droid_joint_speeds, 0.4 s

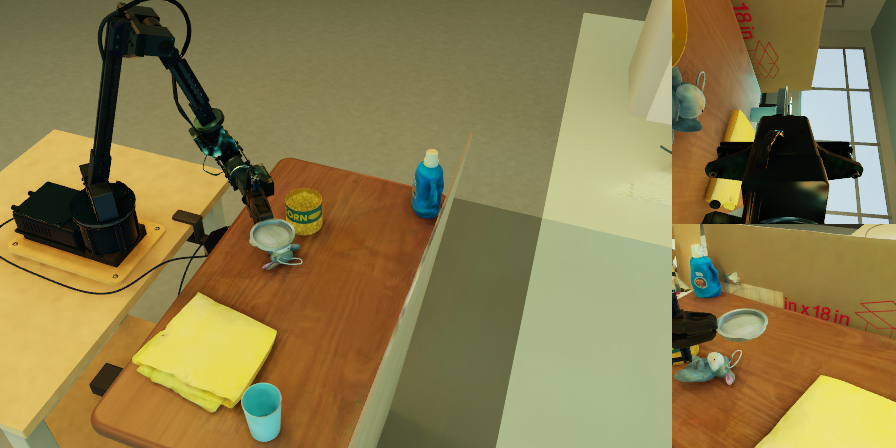R joints 49 17 51 -87 88 69, 252 50 106, 73 -68 -8, 7 -4 100, 2. Camera 600 -584 730, -26 70 -67, 94 35 0

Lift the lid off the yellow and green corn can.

[-0.69, -0.08, 0.09, -0.46, -0.19, 0.03, 1.00]
